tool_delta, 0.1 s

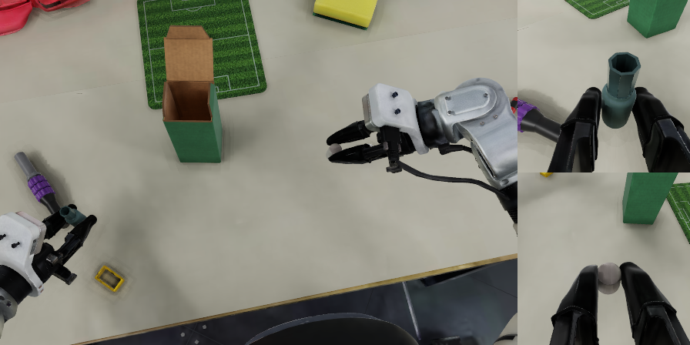R 100 548 236, -85 52 -5, -6 0 100, 18. L -246 613 165, 43 39 81, 88 0 -47, 20. Camera 672, 0 94 35, 100 0 0

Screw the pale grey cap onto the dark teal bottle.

R523488520514499493482 L505526513486500505480
